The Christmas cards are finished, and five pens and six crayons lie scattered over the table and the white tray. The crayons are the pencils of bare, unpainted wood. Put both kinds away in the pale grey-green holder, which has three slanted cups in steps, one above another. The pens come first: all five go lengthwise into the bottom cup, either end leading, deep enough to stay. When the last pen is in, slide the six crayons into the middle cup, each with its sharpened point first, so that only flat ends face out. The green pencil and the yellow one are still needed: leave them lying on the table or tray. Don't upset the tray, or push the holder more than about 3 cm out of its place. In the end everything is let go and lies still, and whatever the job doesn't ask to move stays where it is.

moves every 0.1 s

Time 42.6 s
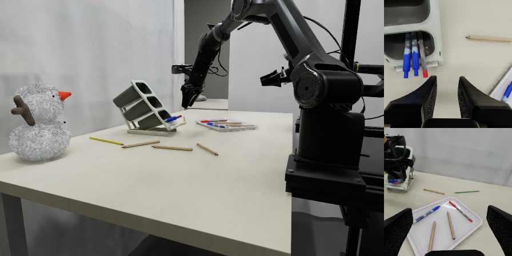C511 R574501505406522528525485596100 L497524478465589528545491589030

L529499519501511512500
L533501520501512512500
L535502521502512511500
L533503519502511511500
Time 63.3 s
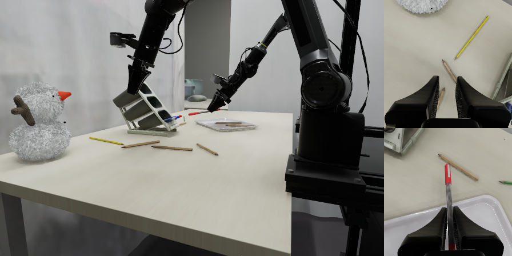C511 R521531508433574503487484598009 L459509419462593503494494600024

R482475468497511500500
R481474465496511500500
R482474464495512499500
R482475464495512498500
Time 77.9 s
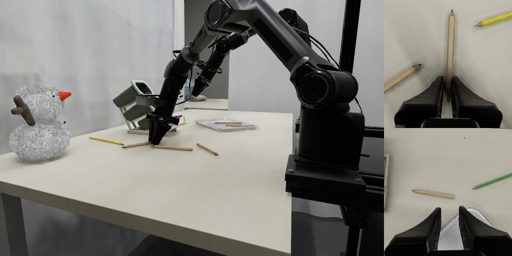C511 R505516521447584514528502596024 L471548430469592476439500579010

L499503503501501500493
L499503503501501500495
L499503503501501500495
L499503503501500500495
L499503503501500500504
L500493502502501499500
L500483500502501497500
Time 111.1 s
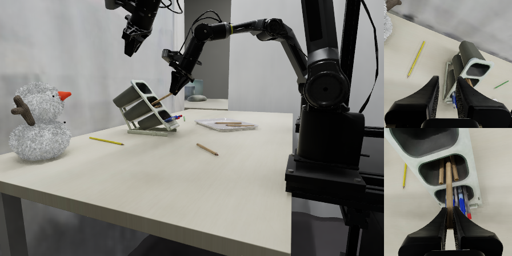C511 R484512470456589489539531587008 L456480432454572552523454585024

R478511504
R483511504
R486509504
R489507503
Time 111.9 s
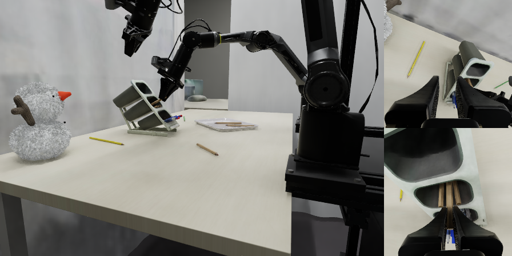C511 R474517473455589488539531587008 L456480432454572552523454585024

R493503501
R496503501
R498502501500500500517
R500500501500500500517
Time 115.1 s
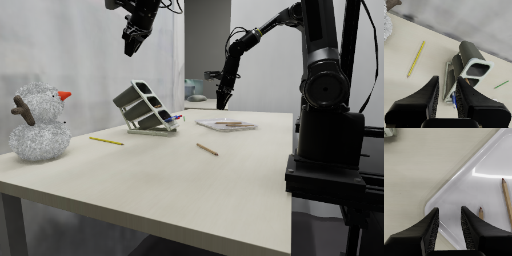C511 R532528495476597501533507594030 L456480432454572552523454585024

R537507519505497502500
R535507518505497502500
R531507515504497502500
R524505512504497502500
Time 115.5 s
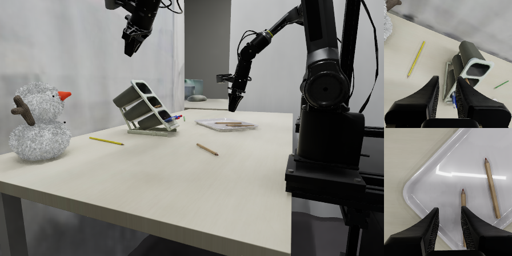C511 R544531500476597504531504595030 L456480432454572552523454585024

R518505509503497502500
R515506508503498502500
R512506506502498501500
R510505505502498501500
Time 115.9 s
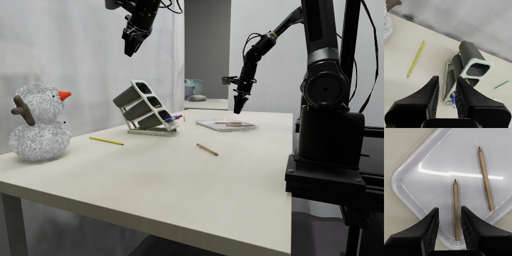C511 R549533502476597505530502596030 L456480432454572552523454585024

R509504505502498502500
R508504504502498502500
R508504504
R507503504
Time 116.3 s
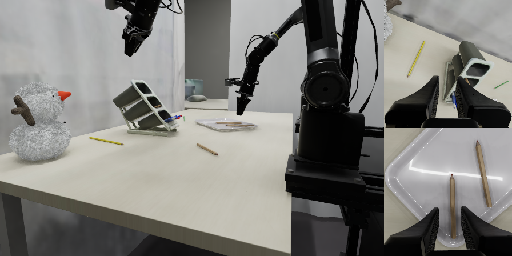C511 R552535502476597506529501596030 L456480432454572552523454585024

R506502504
R504501503
R502500502
hold
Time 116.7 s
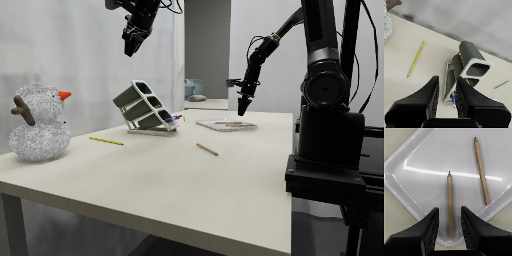C511 R553535503476597506528501596030 L456480432454572552523454585024

hold
hold
hold
hold
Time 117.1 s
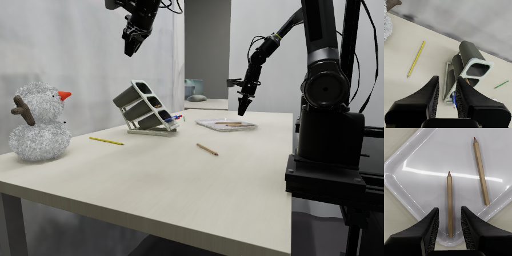C511 R553535503474596506528501596030 L456480432454572552523454585024

hold
hold
hold
R500510500
R499519500
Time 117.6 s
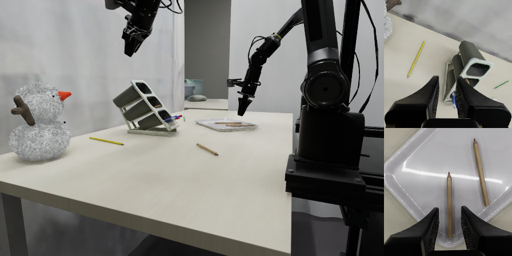C511 R553536503473596507527501596030 L456480432454572552523454585024

R499527500
R500531500
R500528500
R500524500
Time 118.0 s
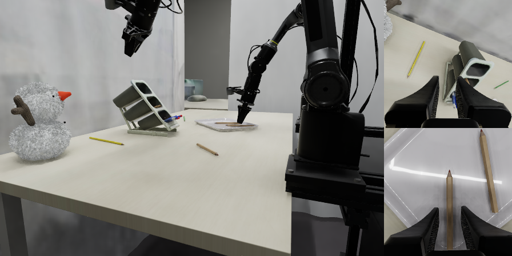C511 R553544503473596507526500597030 L456480432454572552523454585024

R500518500
R501515500
R502510500500501499494
R503507500500501498494
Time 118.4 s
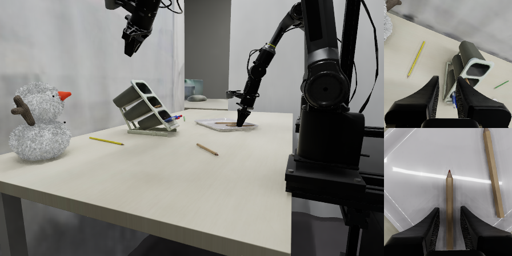C511 R552547504472596507526500597026 L456480432454572552523454585024

R503506500500502498488
R503505499500502498488
R503505499499501498489
R503505498499501498491
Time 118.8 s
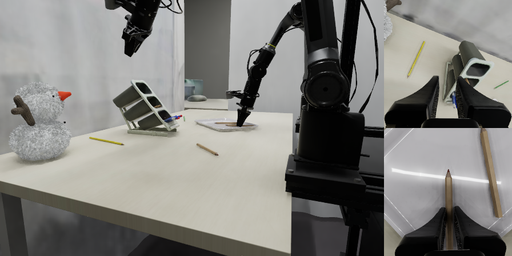C511 R553547504472596508527500596010 L456480432454572552523454585024

R503505498499500498493
R502505498499501498495
R502505498499501498495
R502505498499501498495
R499496498499501498504
R496488497
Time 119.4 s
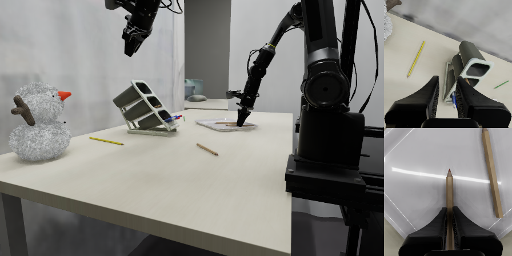C511 R553547504473596508526500596007 L456480432454572552523454585024

R483484494
R469482491499500499500
R466485489
R465491487
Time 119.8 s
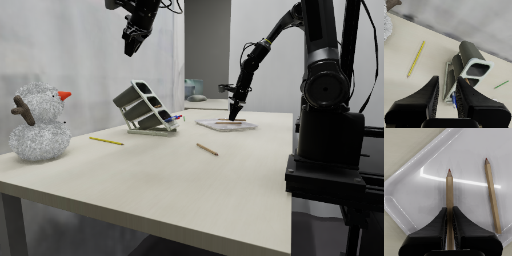C511 R542540503471595508525499597007 L456480432454572552523454585024

R466496486499500496500
R468498486499500496500
R466499486499501496500
R464500485498501497500
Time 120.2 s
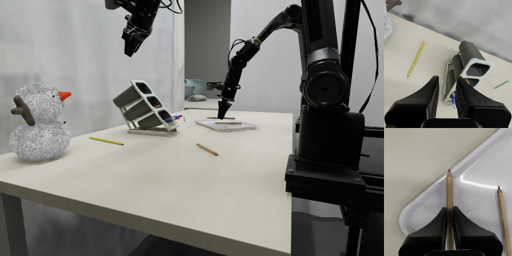C511 R530538500472596507524499597007 L456480432454572552523454585024

R466501486498501497500
R465503485498501497500
R464505485499501497500
R467506485499501497500
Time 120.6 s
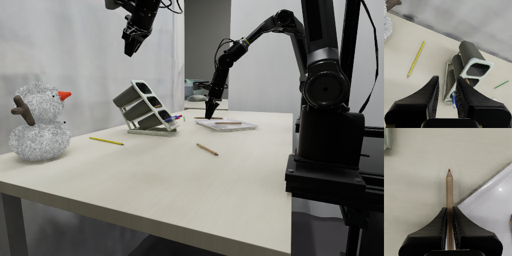C511 R517538497472596507523500597007 L456480432454572552523454585024

R467509485
R470512486499500497500
R473513487
R479512488
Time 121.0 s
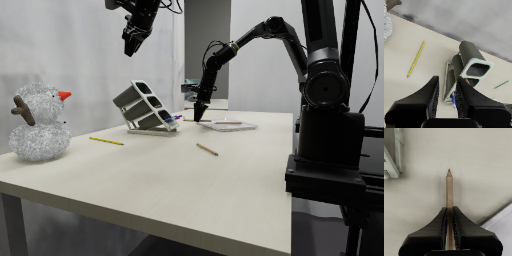C511 R506541494473596507522499598007 L456480432454572552523454585024

R485513490499500498500
R490514491
R492514492
R493513492
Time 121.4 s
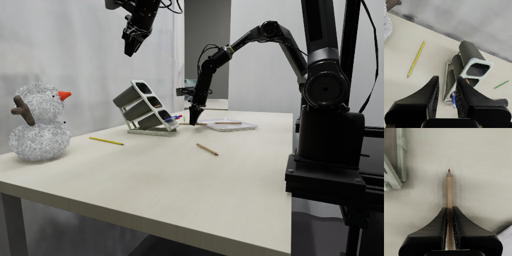C511 R502544493473596507521499598008 L456480432454572552523454585024

R493511493
R496508494
R496508494499500499500
R495509493
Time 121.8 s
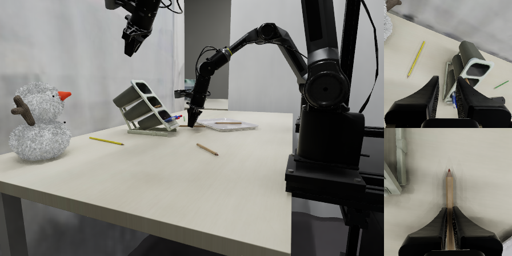C511 R501546492473596506521499598008 L456480432454572552523454585024

R494510493
R496508493
R498506494
R499504494
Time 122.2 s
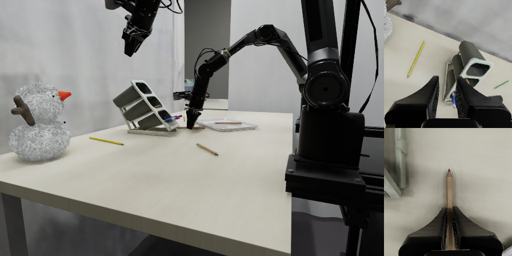C511 R500548492474596506521499598008 L456480432454572552523454585024

R498503494
R498503494
R499503495
R499504495
R499504495
R500504495
R500503495
R500503495
R500504495
R500503495
R500503495
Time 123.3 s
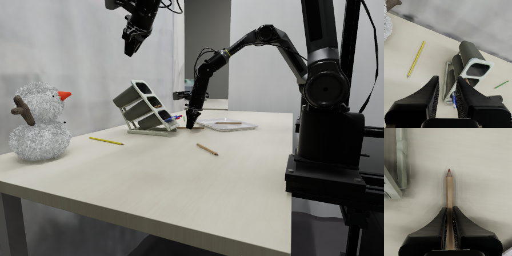C511 R500547492473596506521499598008 L456480432454572552523454585024

R500503495499501500517
R500504495499501500517
R500504495499501500511
R500504495
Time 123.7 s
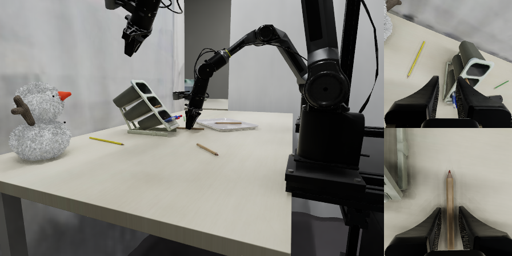C511 R499547492473596506521500598023 L456480432454572552523454585024

R501504495
R501504495
R501504495
R501504496
R501494496499500500500
R502483496498500501500
R504482497495498508500
R507483498492496514500
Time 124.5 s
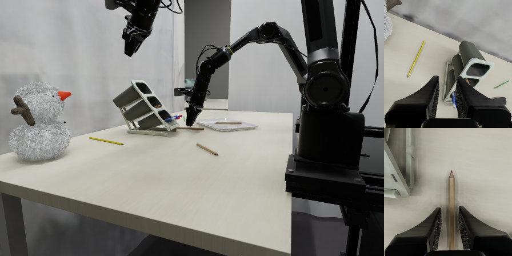C511 R500544491468595504519503598023 L456480432454572552523454585024

R509488499493496520507
R509490501494497523507
R509488499498500525500
R509485498501502526500
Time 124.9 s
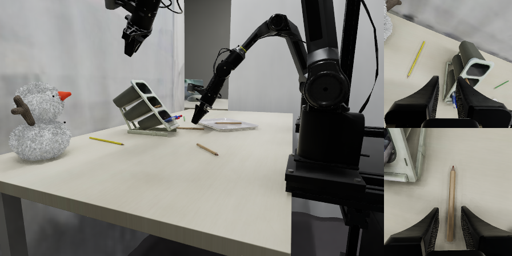C511 R505541491447585498514511598029 L456480432454572552523454585024

R507482494503504523500
R504484494505504517500
R506482493508506516500
R507487495508507513500
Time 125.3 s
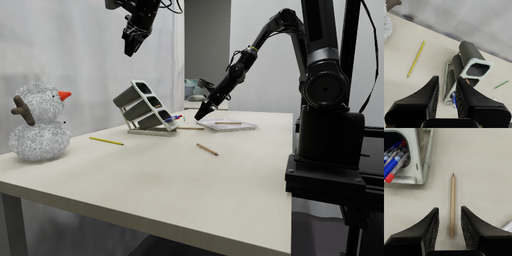C511 R508537490431572506516507598029 L456480432454572552523454585024

R507492496507506511500
R506495496506505509500
R506497496506505507500
R504498497503504505500
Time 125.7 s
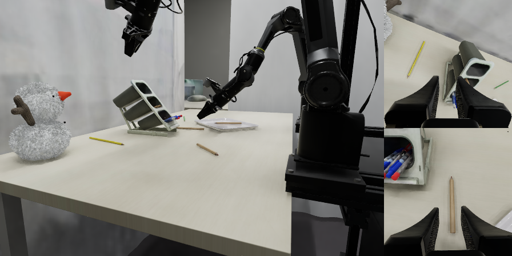C511 R510536489426565515520500598029 L456480432454572552523454585024

R501499499501502502500
R500500499
hold
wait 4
R500510500
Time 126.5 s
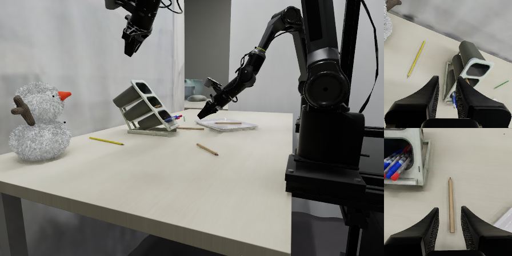C511 R510535489425564517521500598029 L456480432454572552523454585024

R500519501
R500528503
R501533503
R501529503
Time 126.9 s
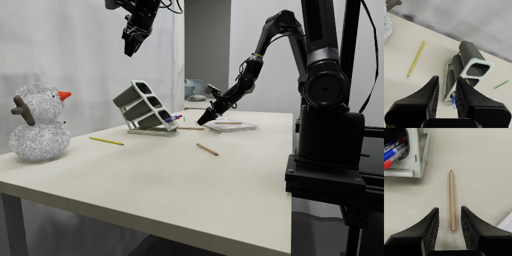C511 R510543488425564516521500598029 L456480432454572552523454585024

R501524503
R501518503
R501514503
R501510503501500500494
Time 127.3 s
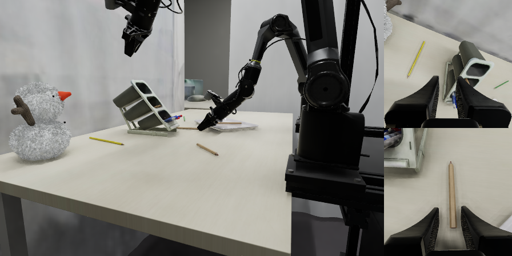C511 R510548489425564516521500598029 L456480432454572552523454585024

R501507502501500500494
R501505502501500500488
R501504502500501500488
R502505502500501499489
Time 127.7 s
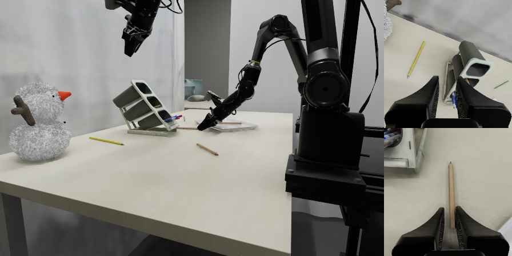C511 R510548489424563516521500598013 L456480432454572552523454585024

R502505502500500499492
R502505502500500499493
R502505502500500499495
R502505502500501499495
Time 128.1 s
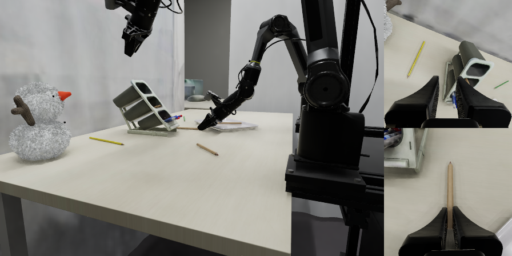C511 R510548489424563516520500598007 L456480432454572552523454585024

R502505502500501499495
R502495502500501499504
R501485502499500498500
R498468498493499497500
R495455496486498495500
